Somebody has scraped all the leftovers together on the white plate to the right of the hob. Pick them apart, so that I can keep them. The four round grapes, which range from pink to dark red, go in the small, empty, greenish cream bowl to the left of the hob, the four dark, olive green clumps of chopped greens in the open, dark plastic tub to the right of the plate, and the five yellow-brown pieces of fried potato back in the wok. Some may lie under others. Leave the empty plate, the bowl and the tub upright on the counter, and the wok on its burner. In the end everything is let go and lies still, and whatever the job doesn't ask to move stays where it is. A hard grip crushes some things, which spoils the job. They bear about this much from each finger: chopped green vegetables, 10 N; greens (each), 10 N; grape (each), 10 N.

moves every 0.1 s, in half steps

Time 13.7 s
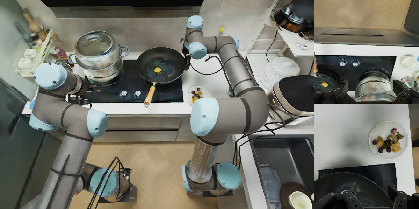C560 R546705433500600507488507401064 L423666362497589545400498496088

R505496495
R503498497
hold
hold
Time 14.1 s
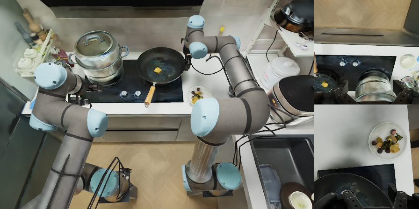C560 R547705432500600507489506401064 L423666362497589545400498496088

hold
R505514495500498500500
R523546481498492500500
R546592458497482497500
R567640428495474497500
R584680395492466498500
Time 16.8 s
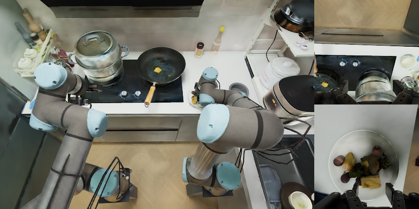C560 R568751402498599516513516402055 L423666362497589545400498496088

R507536504518506502500
R504538507510504500500
R500542508
R500538508
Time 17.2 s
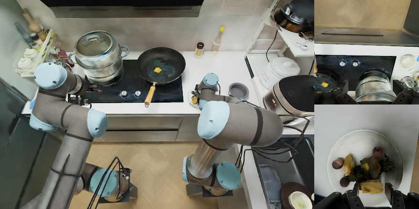C560 R569756403498598522511522403054 L423666362497589545400498496088

R500534506
R499524504
R500518502
R500510502
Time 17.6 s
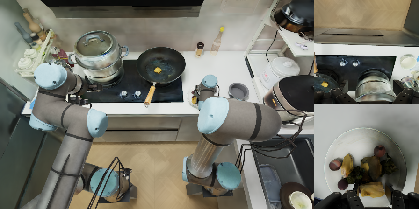C560 R569759403498597522511522403054 L423666362497589545400498496088

R500508502
R500504502500500500474
R500502500500500500474
R500500500500500500474
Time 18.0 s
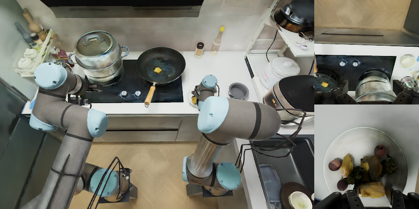C560 R569759403498597522511522403050 L423666362497589545400498496088

hold
R500498502500500502482
R500498502500500502485
R500488500500500502485
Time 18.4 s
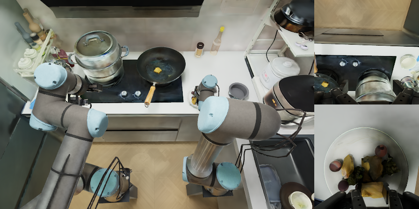C560 R569759403498598522511522403042 L423666362497589545400498496088

R500478498500500500486
R500454498
R500434498
R487402517498516501490
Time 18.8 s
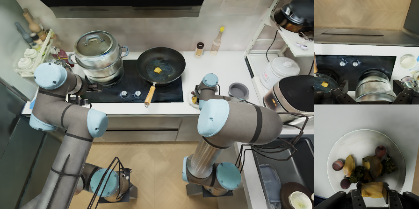C560 R569755403498598522511522403042 L423666362497589545400498496088

R473376534495532505490
R454362559492546506490
R441354578492556508490
R451386564492546506490
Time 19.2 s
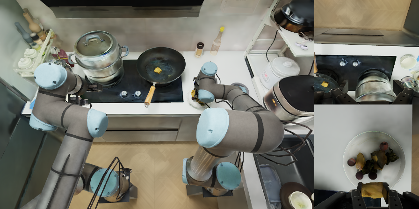C560 R565740409499598519494519402042 L423666362497589545400498496088

R442388574492548506490
R436390581492550506490
R427384593490556508490
R418378603490560508490
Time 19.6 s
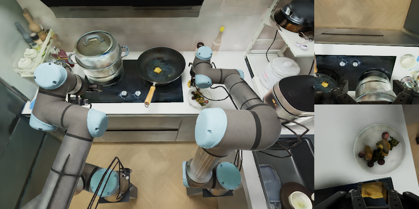C560 R557727419500599516473515405042 L423666362497589545400498496088

R436404581492548506490
R432404584490548506490
R429402587490550506490
R444422568493540504490
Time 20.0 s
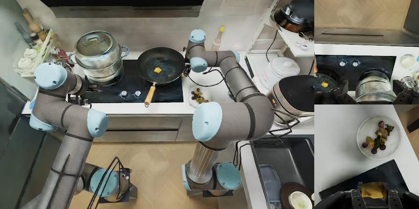C560 R549715429500599512453511412042 L423666362497589545400498496088

R459444549495528505490
R476466529497518503490
R488482514500508502490
R494492507
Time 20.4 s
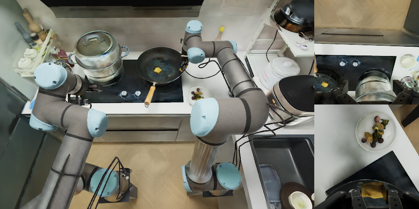C560 R545710434500599510445508417042 L423666362497589545400498496088

R497496503
hold
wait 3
R489510518500502500490
R462538563500506500490
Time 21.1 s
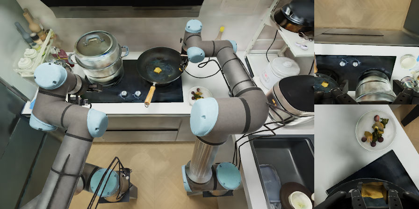C560 R544710435499599511445508417042 L423666362497589545400498496088

R420580622502514500490
R375630671504520501490
R391616648504518501490
R368646657506520501490
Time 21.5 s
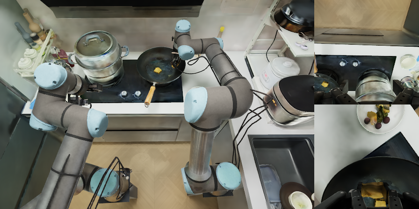C560 R533721451500599512439509421042 L423666362497589545400498496088

R364656641505520503490
R376644617503518503490
R407608582503512503490
R442570549502508500490
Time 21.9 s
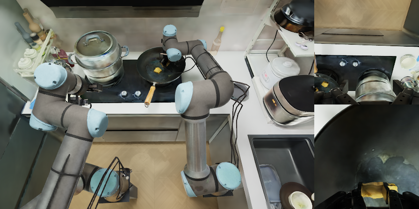C560 R519737466499599513434509426042 L423666362497589545400498496088

R469538525
R486518513
R494508507
R497504503
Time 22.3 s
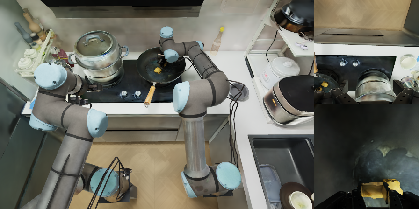C560 R516741468499599514433510427042 L423666362497589545400498496088

hold
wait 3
R502502499
R502506499
R502508499500500500516
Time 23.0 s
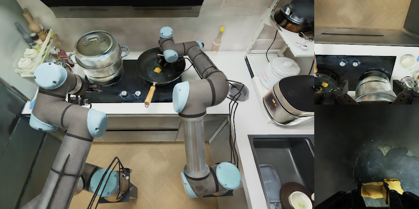C560 R516741468500599514433510427042 L423666362497589545400498496088

R502510499500500500516
R500506498500500500516
R500504498500500500516
R500486498500500500515
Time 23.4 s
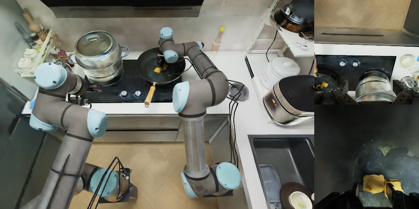C560 R516742468500599514433510427057 L423666362497589545400498496088

R500470498
R525442473498500501512
R548416448496500501512
R571400421496500501512
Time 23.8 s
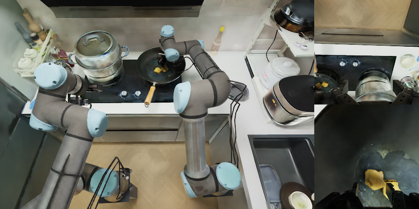C560 R518737466500599513433510427060 L423666362497589545400498496088

R587398400494500500512
R596396388494500500507
R576420412
R579422408
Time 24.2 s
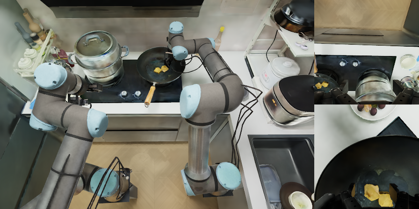C560 R528725454500599511433508426069 L423666362497589545400498496088

R582420405494500500500
R590414397
R597408386494500500500
R600404381494500500500
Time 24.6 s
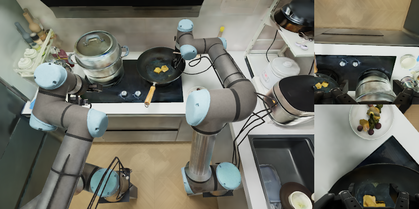C560 R539715442500600509433506426070 L423666362497589545400498496088

R577426408
R553448435
R530470462
R515484481
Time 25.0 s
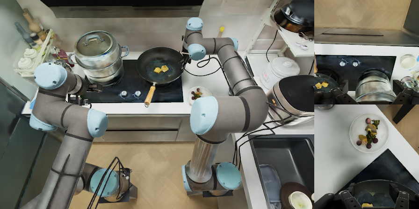C560 R546708434500600507433505426070 L423666362497589545400498496088

R507492489
R503496495
R501498496
hold
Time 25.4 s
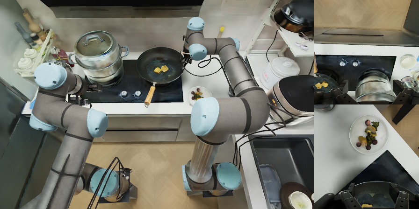C560 R547707432499600507433505426070 L423666362497589545400498496088

hold
R509512498
R533544490498500500500
R567590471496500499500
R602638447494500499500
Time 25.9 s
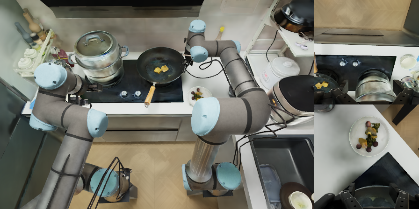C560 R551712431500600506433504426070 L423666362497589545400498496088

R630676419492500498500
R640696393490500498500
R610656408492500498500
R602648398492500500500
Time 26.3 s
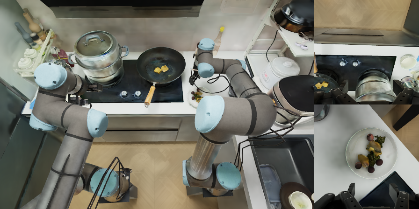C560 R566733421500600503433502426070 L423666362497589545400498496088

R585628400494500500500
R569606414
R547574437
R528546462
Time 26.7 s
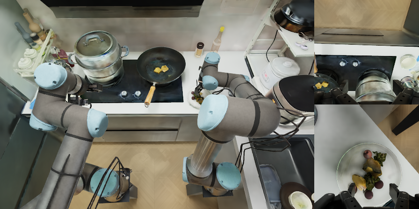C560 R574746410500600500433500426070 L423666362497589545400498496088

R514524479
R506512491
R503504497
hold
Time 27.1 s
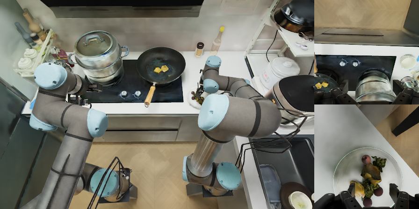C560 R576749408500600500433500426070 L423666362497589545400498496088

R499496504
R497494503
R497496503
R497496503
R497496503
hold
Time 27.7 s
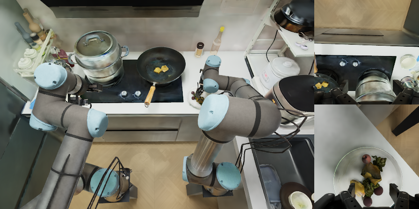C560 R576748408500600500433500426070 L423666362497589545400498496088

hold
hold
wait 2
R508512494500498500492
R514520487500498500492
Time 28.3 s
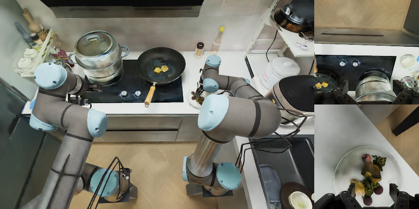C560 R576748408500600500433500426070 L423666362497589545400498496088

R514520487500498500492
R516526484
R517530482
R514526485
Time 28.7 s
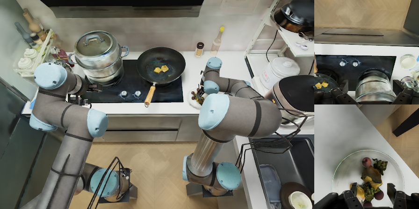C560 R577751407500600501433500425062 L423666362497589545400498496088

R512532484498498500500
R512536486
R509530490
R506534491
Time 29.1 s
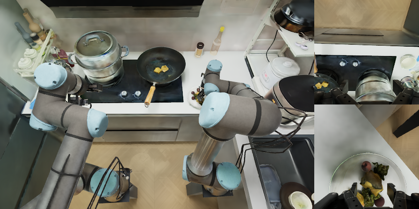C560 R579754405500600500434500425062 L423666362497589545400498496088

R503536495
R503540497
R502542499
R500540498
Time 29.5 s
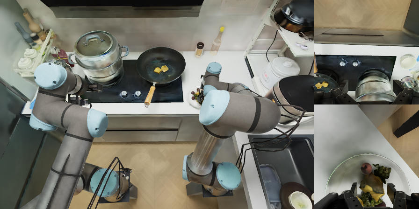C560 R579758405500600500434500425062 L423666362497589545400498496088

R500536498
R500528498
R500520498
R500512498
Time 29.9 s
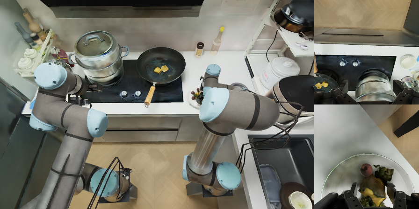C560 R579762405500600500434500425062 L423666362497589545400498496088

R500508498
R500506498500498500468
R500504498500498500468
R500502500500498500468
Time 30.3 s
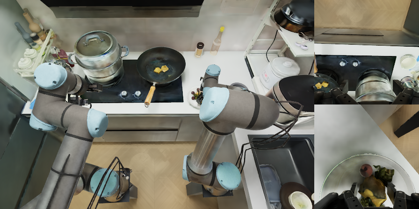C560 R579763405500600500434500425058 L423666362497589545400498496088

hold
R500498502500500500476
R500496502500500500487
R502486499500500500488
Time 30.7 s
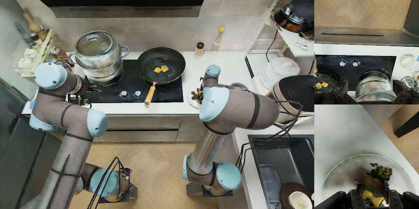C560 R579763405500600500435500424043 L423666362497589545400498496088

R503476497500500500488
R503450495
R503426497
R487400511504504501490
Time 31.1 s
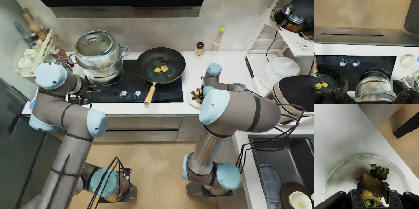C560 R579758404500600499435500424043 L423666362497589545400498496088

R468380527506506501490
R447372547506508501490
R427368560508508502490
R414372571508508500490
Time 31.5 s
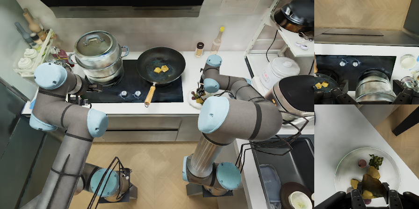C560 R574744409500600502433501426043 L423666362497589545400498496088

R406376578508508500490
R399380584510510500490
R396384585510510500490
R394390587508510502490
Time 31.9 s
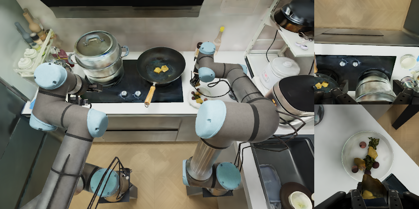C560 R563729418500600505430504429043 L423666362497589545400498496088

R393392589508510502490
R393394591508508502490
R391394590508508502490
R417420568506506501490
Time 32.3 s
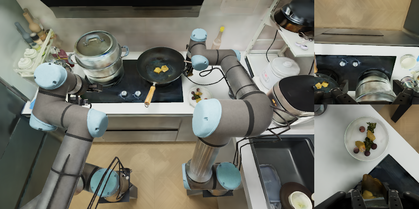C560 R550717429499600509427505432043 L423666362497589545400498496088

R441444545504504501490
R467468527
R483484512
R490492506
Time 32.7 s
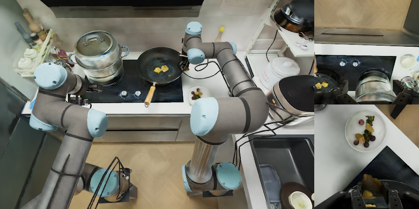C560 R545712434499600510426506433043 L423666362497589545400498496088

R495496503
hold
hold
hold
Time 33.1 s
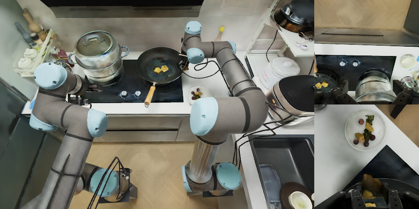C560 R545711434499600510426506433043 L423666362497589545400498496088

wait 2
R497504503502502500490
R483514512502510500490
R463530526502518500490
R436550542501530502490
R410566556501540502490
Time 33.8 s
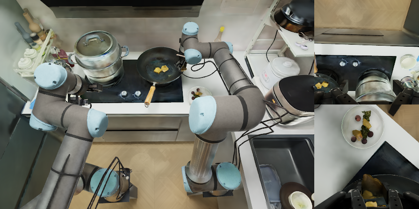C560 R541714436500599511422506438043 L423666362497589545400498496088

R387584564503548505490
R368598568502554507490
R355610567504558507490
R349614561504558507490
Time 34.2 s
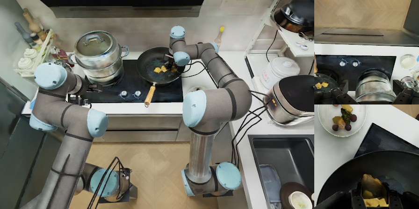C560 R526726444500599512410505456043 L423666362497589545400498496088

R351614553504556507490
R361608544504552507490
R381594532502544507490
R410572521503534505490
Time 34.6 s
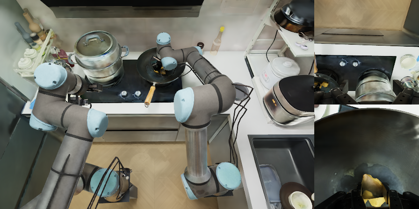C560 R509738450500599513403503477043 L423666362497589545400498496088

R441546512501522504490
R465528508501512502490
R483514504500506500490
R491506502
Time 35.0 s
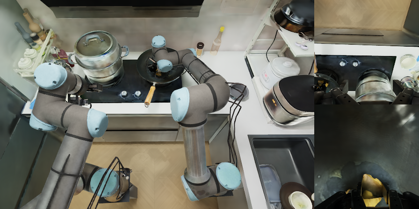C560 R504743451499599514401502484043 L423666362497589545400498496088

R496502501
hold
hold
R500504500
R500508500
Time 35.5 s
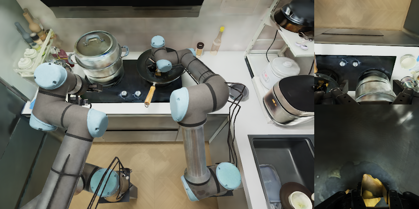C560 R504743451500599514401502484043 L423666362497589545400498496088

R500510500500500500516
R500510500500500502516
R500506500500500502516
R500502500500500502516
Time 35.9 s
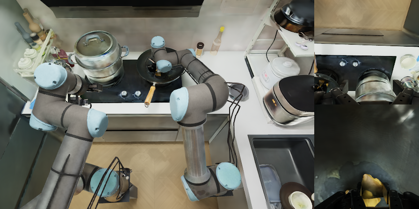C560 R503744451500599514401502484051 L423666362497589545400498496088

R500484500500500500515
R502468500
R534442486
R567416471498500500500
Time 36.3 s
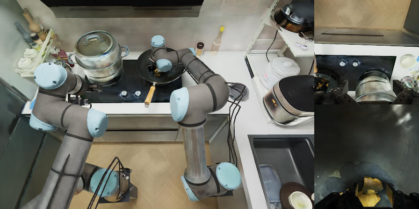C560 R504741451500599513401502484058 L423666362497589545400498496088

R599402457
R623398444494500500500
R635396439494500500500
R607420452
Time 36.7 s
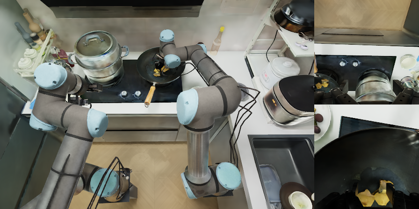C560 R517729445500599511401502484058 L423666362497589545400498496088

R609422451
R612422448496500501500
R624414442494500500500
R635408437494500500500
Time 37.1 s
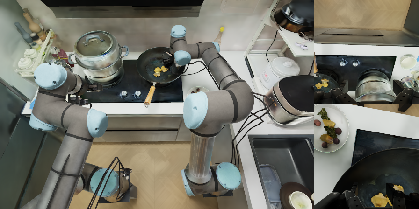C560 R531720440500600509401501484058 L423666362497589545400498496088

R642404435494500500500
R610426449
R575448463
R543470478
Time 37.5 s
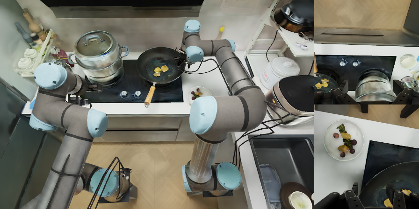C560 R545711433500600507401501484058 L423666362497589545400498496088

R521484489
R508492494
R500500500
R493504502
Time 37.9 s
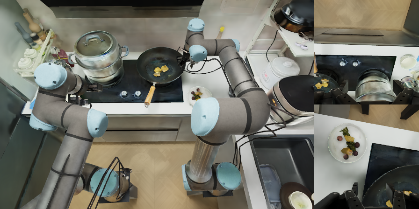C560 R548709432500600507401501484058 L423666362497589545400498496088

R493506504
R493506504
R493506504
R495506503
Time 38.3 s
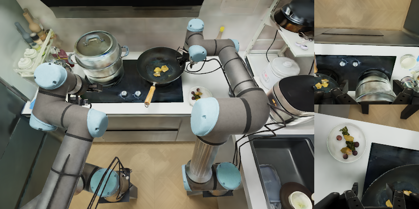C560 R547709432500600507401501484058 L423666362497589545400498496088

R498504501
hold
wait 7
R509510496
R534542488498500500500
